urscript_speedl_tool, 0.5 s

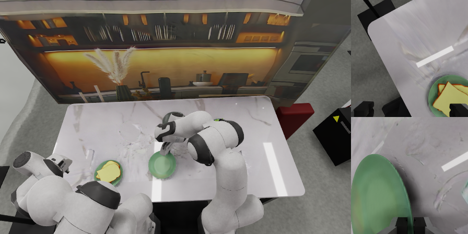R -75 1176 501, -24 87 -44, 41 50 76, 6. L -600 975 270, 0 100 0, 45 0 89, 78. Camera 1219, -2 84 55, 100 2 0

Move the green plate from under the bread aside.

speedl(in_tool([0.000, 0.001, 0.003, -0.01, 0.00, 0.00]), a=5) # right
rq_move(252) # right
speedl(in_tool([0.000, 0.000, 0.000, 0.00, 0.00, 0.00]), a=5) # left
rq_move(0) # left
